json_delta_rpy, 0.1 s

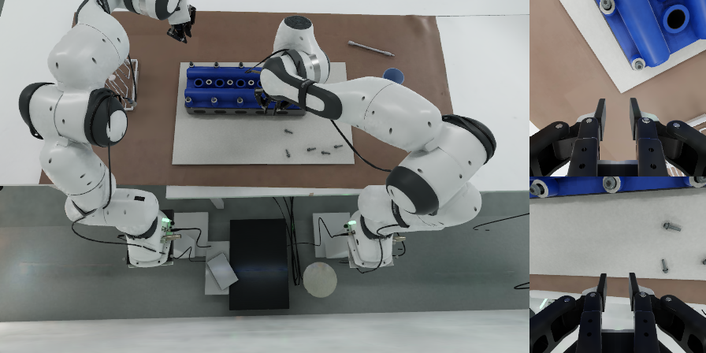R 343 -37 178, -18 19 -96, -9 -98 -18, 27. L 619 261 210, 7 6 -100, -86 51 -3, 27. Camera -181 -22 1149, 29 0 -96, 0 -100 0

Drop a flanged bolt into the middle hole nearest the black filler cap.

{"right": {"position": {"x": -9.7, "y": -4.4, "z": -5.2}, "rotation": {"roll": -0.8, "pitch": -2.3, "yaw": 1.7}}, "left": {"position": {"x": 1.7, "y": 0.0, "z": 1.4}, "rotation": {"roll": -0.3, "pitch": 0.7, "yaw": 0.4}}}
